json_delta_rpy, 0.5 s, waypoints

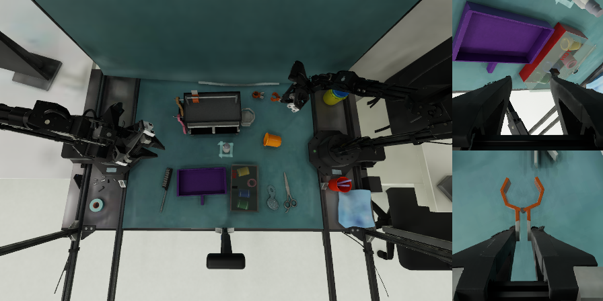R 232 -256 69, 12 52 -85, 92 -38 -11, 12. L -38 222 221, -9 -58 -81, 53 -72 45, 34. Camera -154 5 783, 21 -1 -98, 1 -100 1

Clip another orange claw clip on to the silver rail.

{"right": {"position": {"x": -13.7, "y": 78.3, "z": 77.7}, "rotation": {"roll": 9.7, "pitch": 20.3, "yaw": -25.9}, "grip": 0.00}, "left": {"position": {"x": -0.1, "y": 0.0, "z": -0.1}, "rotation": {"roll": 0.1, "pitch": 0.0, "yaw": 0.0}}}
